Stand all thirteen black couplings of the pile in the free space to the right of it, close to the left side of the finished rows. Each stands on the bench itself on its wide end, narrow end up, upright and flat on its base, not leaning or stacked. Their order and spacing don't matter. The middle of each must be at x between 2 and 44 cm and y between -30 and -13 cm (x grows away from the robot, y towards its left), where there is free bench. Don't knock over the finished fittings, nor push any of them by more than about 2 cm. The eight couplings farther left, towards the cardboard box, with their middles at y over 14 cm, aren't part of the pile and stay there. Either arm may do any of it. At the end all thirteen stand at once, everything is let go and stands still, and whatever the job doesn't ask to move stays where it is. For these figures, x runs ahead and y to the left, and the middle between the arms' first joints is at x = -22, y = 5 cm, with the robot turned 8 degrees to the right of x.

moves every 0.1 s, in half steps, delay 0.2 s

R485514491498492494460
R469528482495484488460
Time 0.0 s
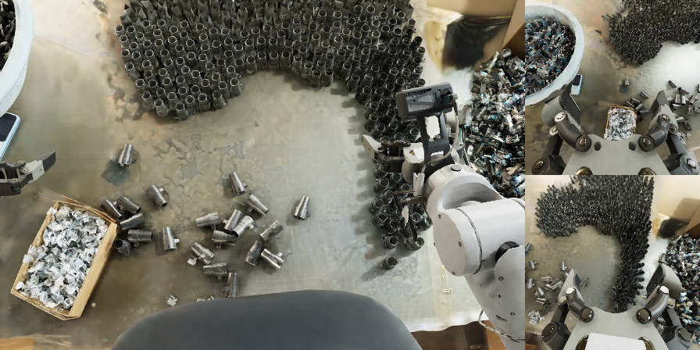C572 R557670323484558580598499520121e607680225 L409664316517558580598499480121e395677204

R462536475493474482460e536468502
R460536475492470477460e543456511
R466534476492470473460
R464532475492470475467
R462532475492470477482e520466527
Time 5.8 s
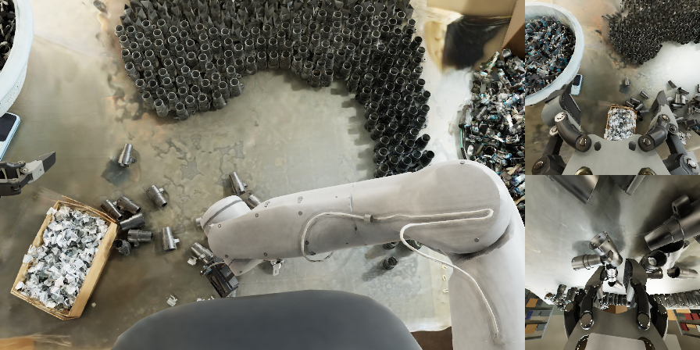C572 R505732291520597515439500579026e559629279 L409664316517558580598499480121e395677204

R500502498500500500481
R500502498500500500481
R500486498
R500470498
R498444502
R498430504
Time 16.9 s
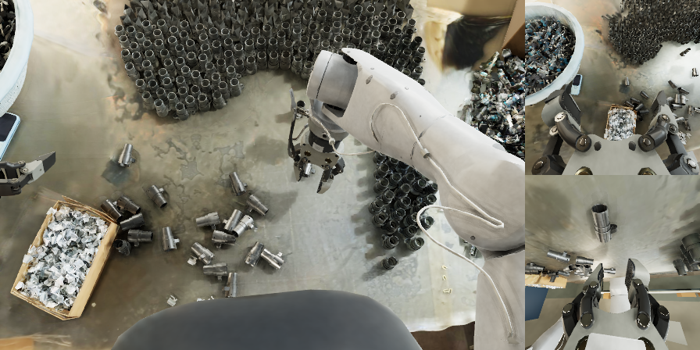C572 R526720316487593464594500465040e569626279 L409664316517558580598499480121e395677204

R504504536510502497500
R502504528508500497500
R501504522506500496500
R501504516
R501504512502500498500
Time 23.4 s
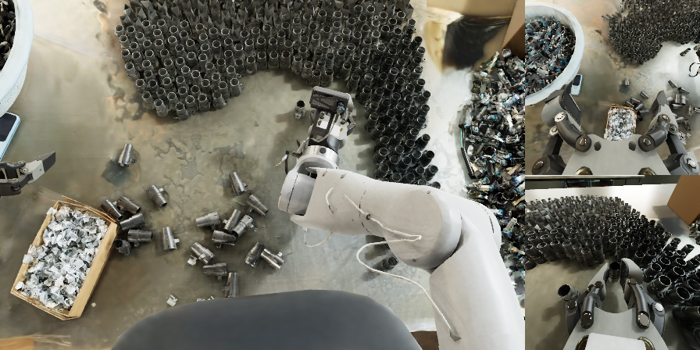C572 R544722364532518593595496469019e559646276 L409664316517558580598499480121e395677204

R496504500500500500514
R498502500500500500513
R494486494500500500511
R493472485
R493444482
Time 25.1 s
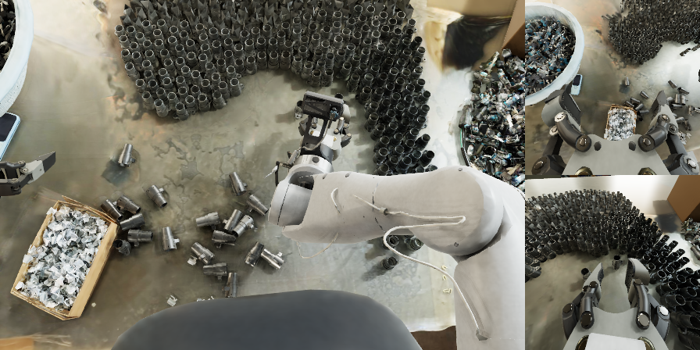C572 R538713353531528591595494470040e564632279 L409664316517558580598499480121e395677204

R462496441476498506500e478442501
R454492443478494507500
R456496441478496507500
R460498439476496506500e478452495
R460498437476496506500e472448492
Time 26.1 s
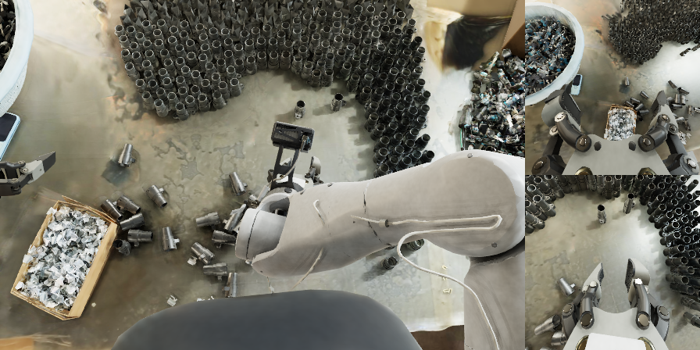C572 R521714322523568570597492475040e559612278 L409664316517558580598499480121e395677204

R458496441478496507500
R462498441478496507500
R460502437476496506500
R460502437476498506500e475472488
R462502439476498506500e469468486
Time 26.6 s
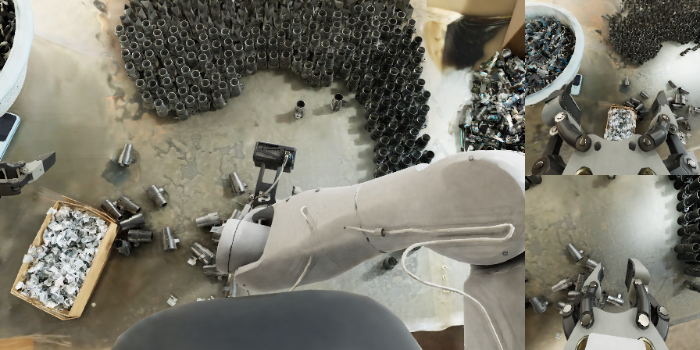C572 R511714306518583553597492479040e555606276 L409664316517558580598499480121e395677204

R462500443478496505500
R462504439476496504500
R460506439478498507500
R460508437471498508500e480490493
R460510435465496508500e480488493
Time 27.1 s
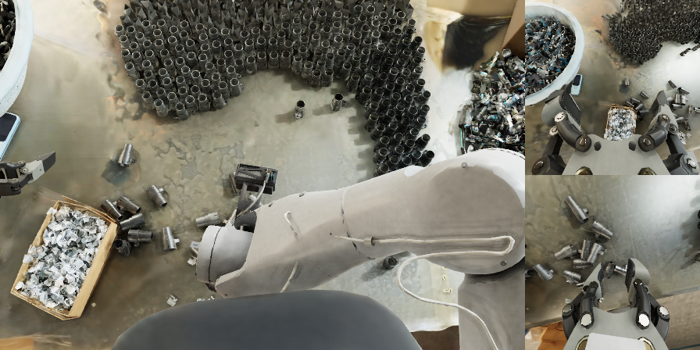C572 R502715290513594533598493482040e552603274 L409664316517558580598499480121e395677204

R478502472482498505500
R481504479480498505500
R478508466469498508500e500506502
R483506479480502507500e488490493
R491506489482500505500
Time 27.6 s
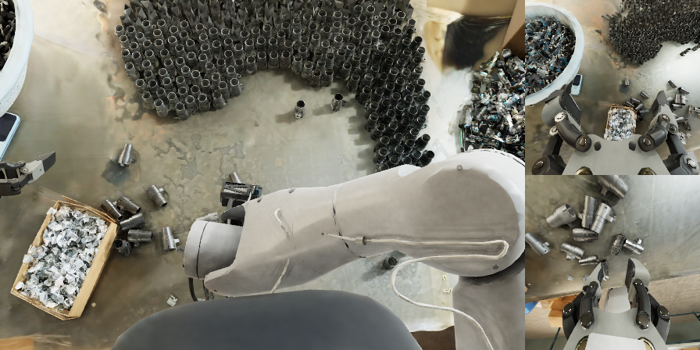C572 R495717277507599508599494486040e550603274 L409664316517558580598499480121e395677204

R487508481474498506500
R489508485478500505500e490502499
R489508485480500505500e480494495
R493506491482498505500
R492508493482498505500
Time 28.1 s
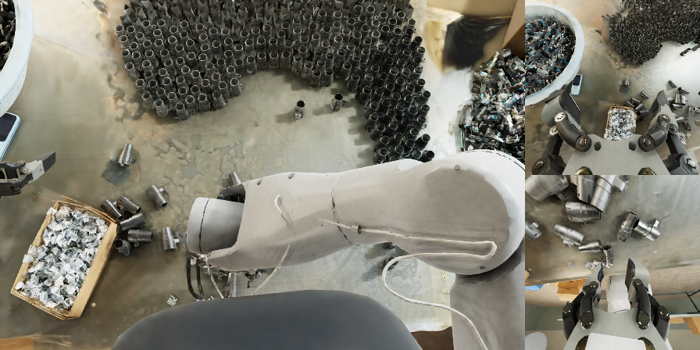C572 R492718271501599486599497488040e549604274 L409664316517558580598499480121e395677204

R494506494486500503500e482500495
R494508494486500503500e476496492
R496506496484498503500
R496508496484498503500
R496508496488500503500
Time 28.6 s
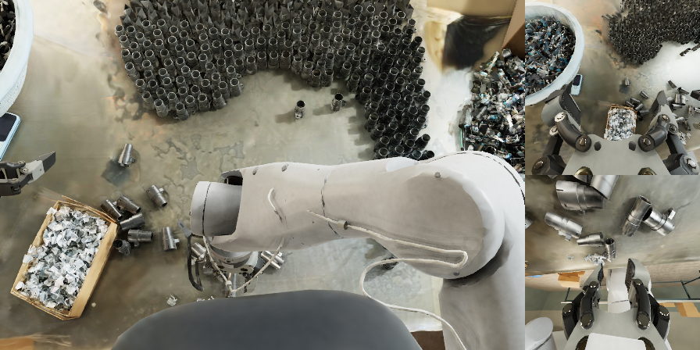C572 R490719269498596471599499490040e546605274 L409664316517558580598499480121e395677204

R498508498490500503500e486504497
R498506500494500502500e486498495
R502504504
hold
hold
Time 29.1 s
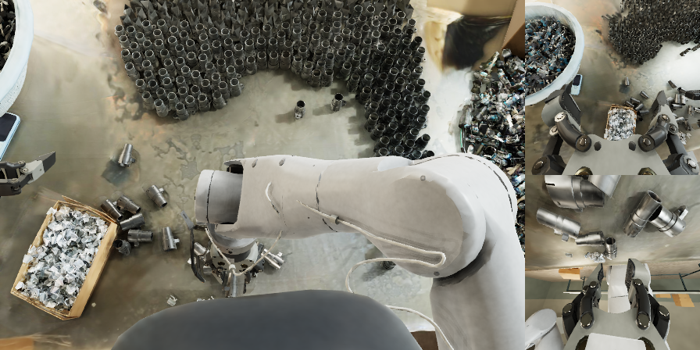C572 R490721268496592462600500490040e544607274 L409664316517558580598499480121e395677204

hold
R498518502
R496534504500496500500
R498540500
R498536498
R498526498
R498520498
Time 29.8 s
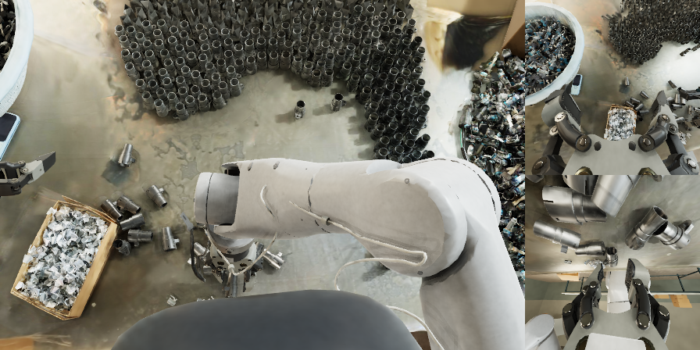C572 R489726269497593462600500492040e543611275 L409664316517558580598499480121e395677204

R498516498
R500516498
R500514500
R500514500
R498508500500500500461
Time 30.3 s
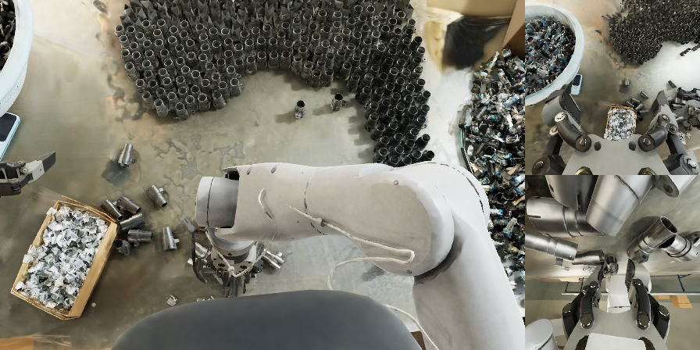C572 R489730268497592462600500492040e542615275 L409664316517558580598499480121e395677204

R498504498500500500461
R500502500502500500473
R500502498500500500481
R500502498500500500481
R500502498500500500481
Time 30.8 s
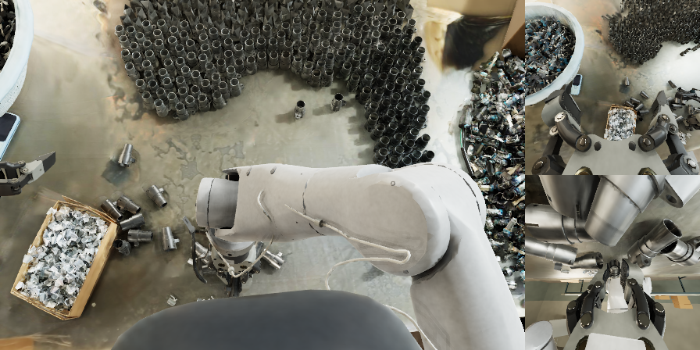C572 R489732268497593463600500492021e541615275 L409664316517558580598499480121e395677204

R500486500
R500470500
R500444502
R500430502
R498452504
R500482504
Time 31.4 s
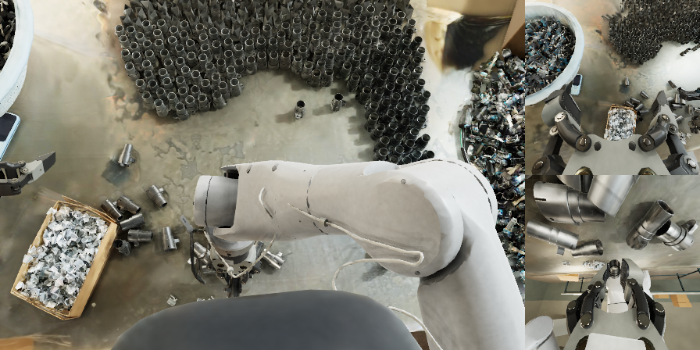C572 R489725268498593462600499492021e542611275 L409664316517558580598499480121e395677204

hold
hold
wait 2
R505494510510498501490
R509490521520498499490
R519486543530498500490
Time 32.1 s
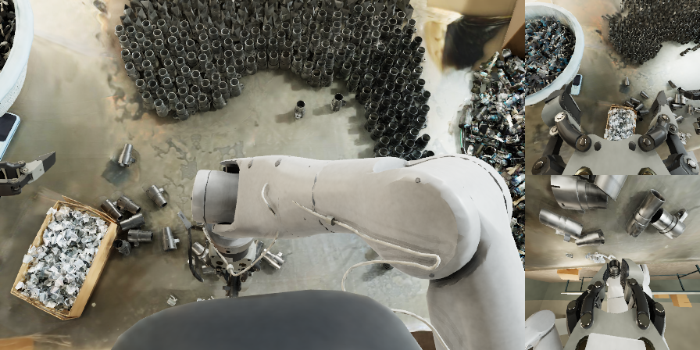C572 R489721269497593464600500492020e544606274 L409664316517558580598499480121e395677204

R528488560538496501490
R534488566536498498490
R534490564532498498490
R527494552524498500490
R529494552524498500490
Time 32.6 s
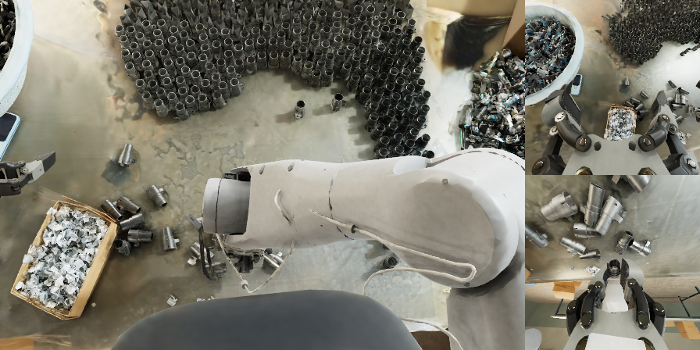C572 R495719281499600491600501494020e547598272 L409664316517558580598499480121e395677204

R532494560530498498490
R529496552524498498490
R527498550522498499490
R530498562528498500490
R529498550524498498490
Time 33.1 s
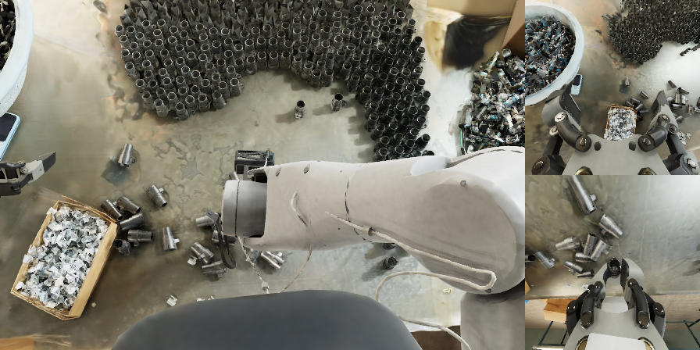C572 R502718295500599514600501496020e550594270 L409664316517558580598499480121e395677204

R529498550524498498490
R530498560530498500490e521510509
R529500550524498500490e521512509
R527506544520500499490
R530502556528498498490
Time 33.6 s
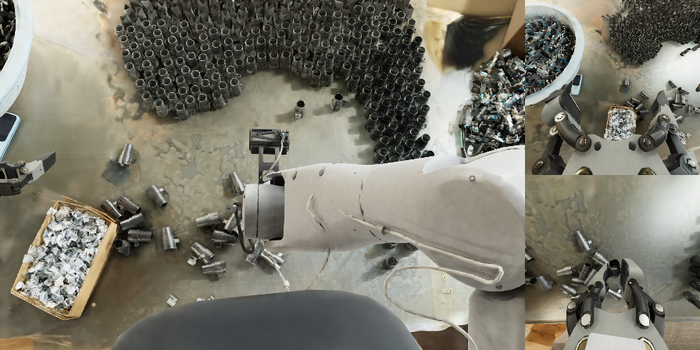C572 R509717310500592538600501499020e552594271 L409664316517558580598499480121e395677204

R527502548524498500490
R529504546522498499490
R532504556528498498490
R529504548522500497490e515528513
R527504548522498499490e519532515
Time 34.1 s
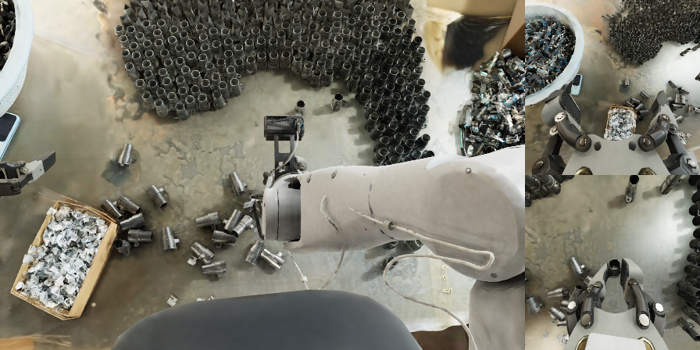C572 R516716323499581559600500501020e554597272 L409664316517558580598499480121e395677204

R530502560528498500490
R531506548522500499490
R529506548522500499490
R530502560528498498490
R529504548524498498490
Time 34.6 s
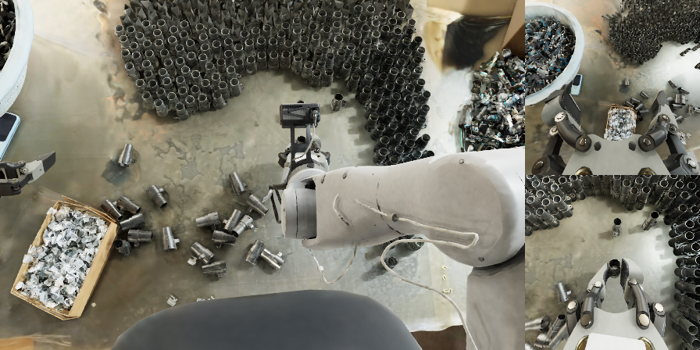C572 R523716337499566575600499502020e556605275 L409664316517558580598499480121e395677204

R529514546522498499490e515552513
R530522556526498500490e517570515
R533526550524502500490
R527534540520500499490
R523536542522498499490
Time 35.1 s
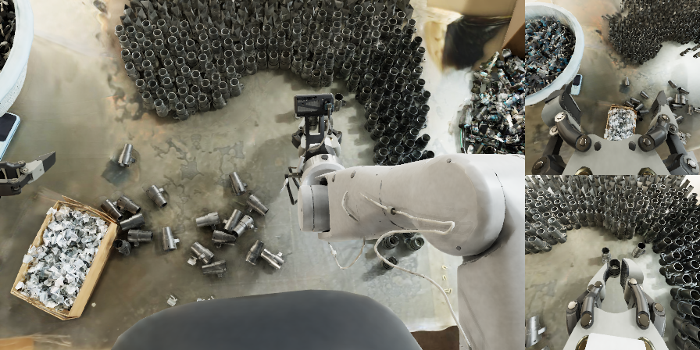C572 R530718351498546589600497504020e558616278 L409664316517558580598499480121e395677204

R520536531514500499490
R511532517
R501518508
R498510502
R496506500500498500514
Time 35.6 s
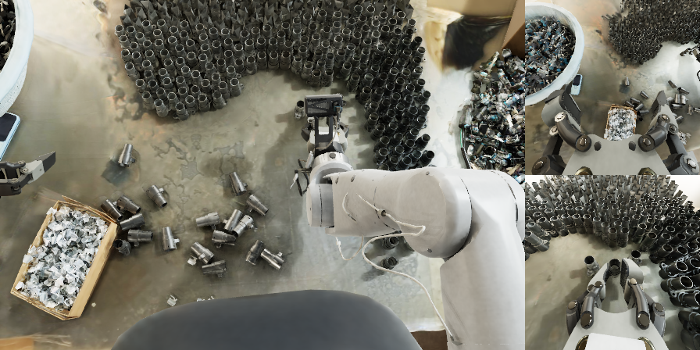C572 R535725359498536593600496503020e558629279 L409664316517558580598499480121e395677204

R494504500500498500512
R497488492500498500510
R497474484
R499444480
R499424478e536434498
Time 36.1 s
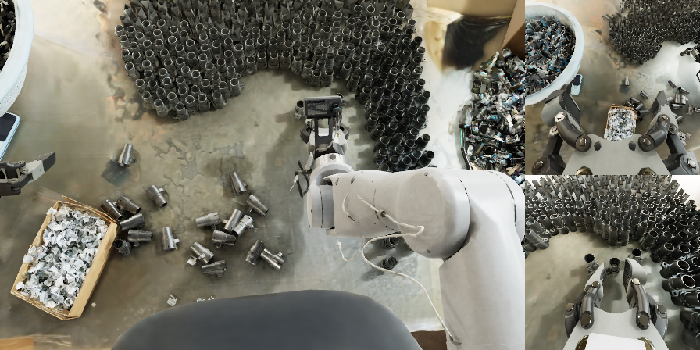C572 R534724358497536593600496504031e559628279 L409664316517558580598499480121e395677204

R499446488e532456498
R502480498
hold
hold
hold
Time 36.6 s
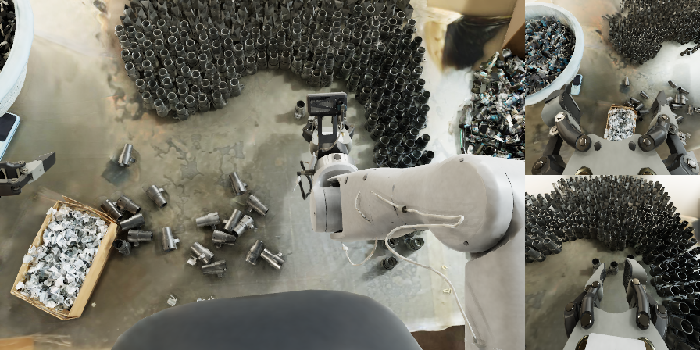C572 R535714354497536593600496504031e563618279 L409664316517558580598499480121e395677204

R491498479490496495510
R483498459481492491510
R474492444475488486507
R468492436473486484500
R477490456483490491500
R477492456483490491500e501462490
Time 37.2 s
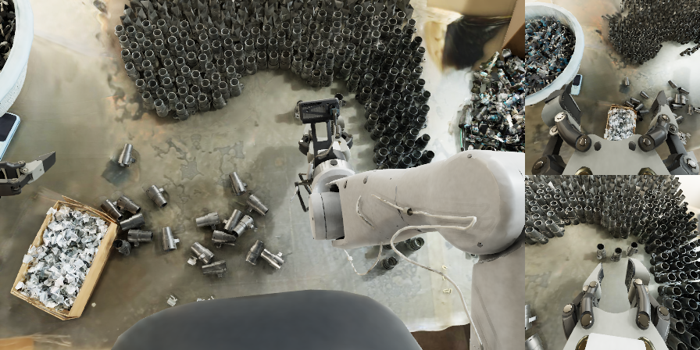C572 R532715345496550587599490511040e562611277 L409664316517558580598499480121e395677204

R476496442475488486500e499456486
R479494458481492491500
R479490460483490489500
R474496442475486486500
R477494456483490491500
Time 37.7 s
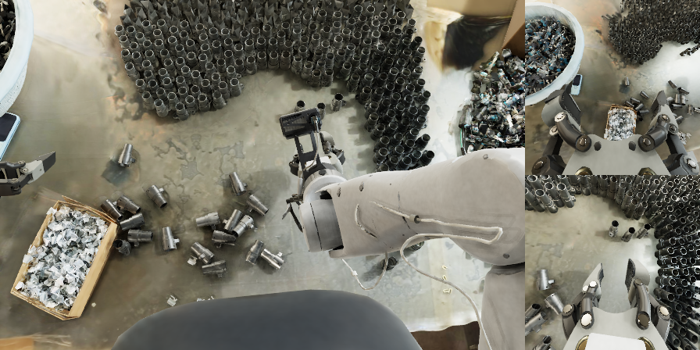C572 R527714333495566575596484521041e560601274 L409664316517558580598499480121e395677204

R479494460483490489500
R476500442473488484500
R477494458483490491500e493480489
R479494460485490491500e497484490
R478502440473488486500
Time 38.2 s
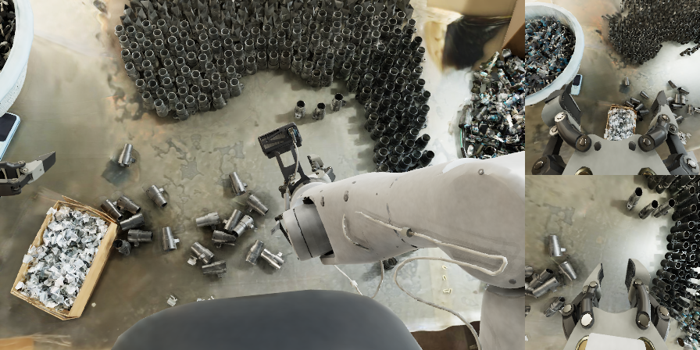C572 R522714320496580559592479534041e555592270 L409664316517558580598499480121e395677204

R479498456483490491500
R477498460485490491500
R478506440473488486500
R477500460483490491500
R476500464485490489500e490500499
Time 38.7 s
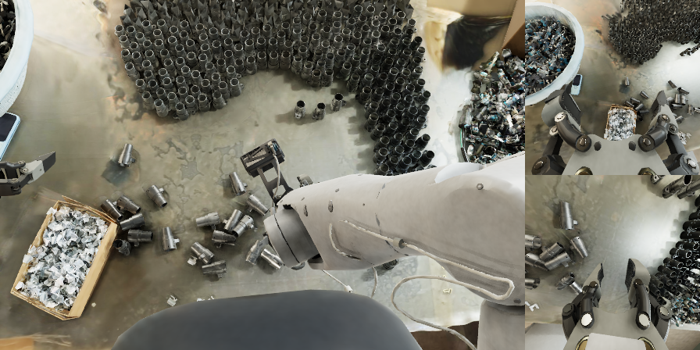C572 R517715307501591542586478546041e552588268 L409664316517558580598499480121e395677204

R476506442475488484500e488506501
R477506456480490493500
R480506467481490491500
R483510459473488486500
R482506473483490491500e491518507
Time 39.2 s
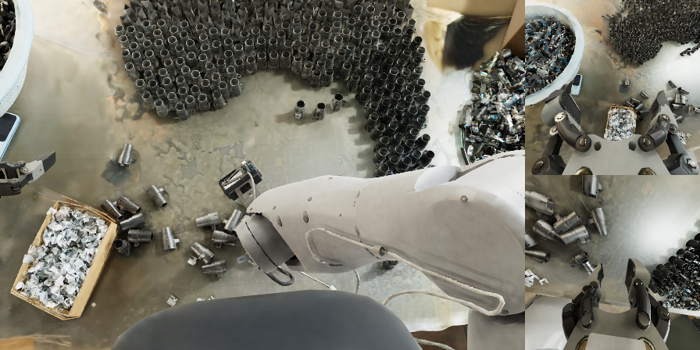C572 R513715295507597525579479557041e548588267 L409664316517558580598499480121e395677204

R487508479483490491500e497524514
R488510471471490488500
R487508485481492491500
R491508489483490491500
R493510482477488488500e493540518
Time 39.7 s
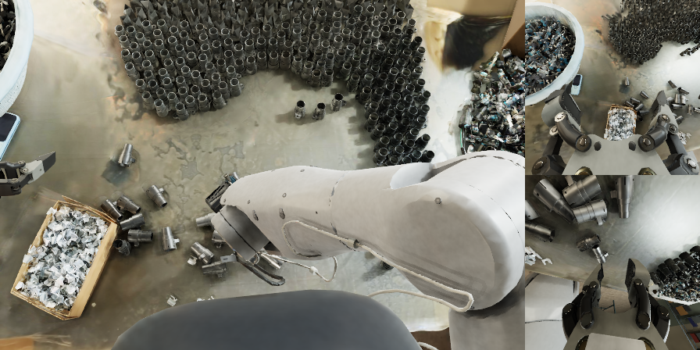C572 R510717288516599505572485568041e544593268 L409664316517558580598499480121e395677204

R493510487483492489500e503542520
R489510487482494493500
R493510487479492491500
R493510489479492489500
R494508494488494493500e503538514
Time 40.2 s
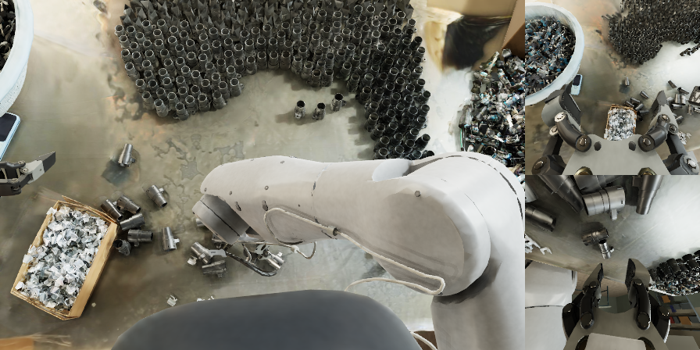C572 R509718284526596490565491576041e542600271 L409664316517558580598499480121e395677204

R494508496488494493500e507544517
R493510487478494493500
R492510493484494495500
R494508496492496495500
R498506496492496495500
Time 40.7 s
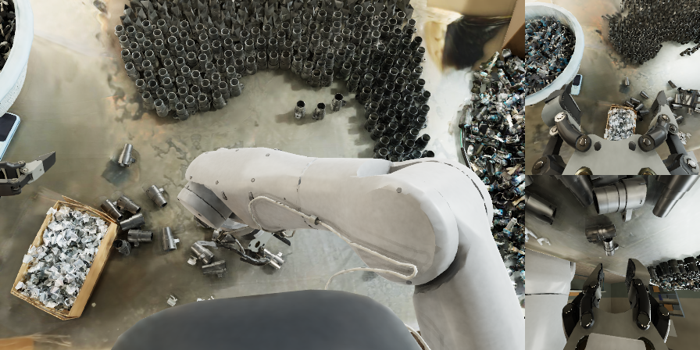C572 R508719283534591477559498581041e539609273 L409664316517558580598499480121e395677204

R498504498e502518504
R498504500e508512505
R496502498
hold
hold
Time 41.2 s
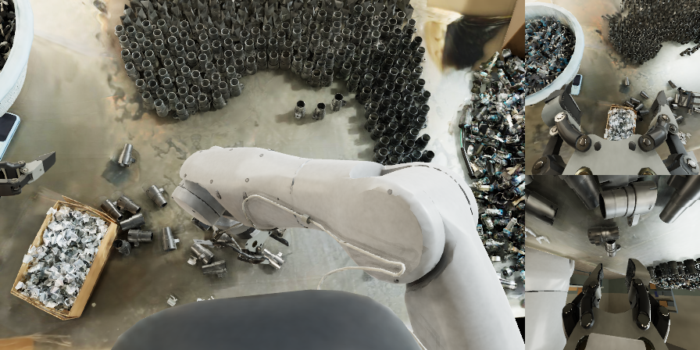C572 R508720282537589474557500582041e538613274 L409664316517558580598499480121e395677204

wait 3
R502518500504500504500
R502536502506498506500
R506538498
R504534496e507534509
R500526498e510532507
R498520496
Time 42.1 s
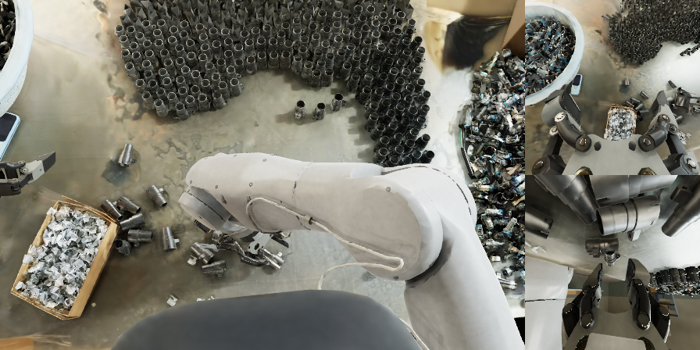C572 R508726283535591477556499583041e539616274 L409664316517558580598499480121e395677204

R498514498
R500512500
R500512500
R500512500
R498508500500500500460
